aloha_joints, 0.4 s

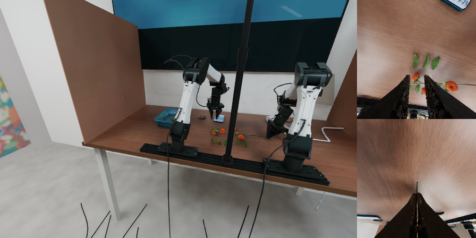R joints -9 109 63 -50 -18 74, 302 -245 21, -4 31 -95, -99 -12 0, 1. L joints -25 113 89 -66 1 -41, 334 92 100, 0 -1 -100, 27 -96 1, 29. Camera -597 77 459, 89 25 -38, 27 -96 0
[-0.440, 1.966, 1.545, -1.151, 0.009, -0.719, 0.32, -0.152, 1.903, 1.104, -0.867, -0.313, 1.285, 0.01]

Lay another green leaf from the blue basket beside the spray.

[-0.051, 1.848, 1.429, -1.084, 0.062, -0.583, 0.32, -0.152, 1.903, 1.104, -0.867, -0.313, 1.285, 0.00]
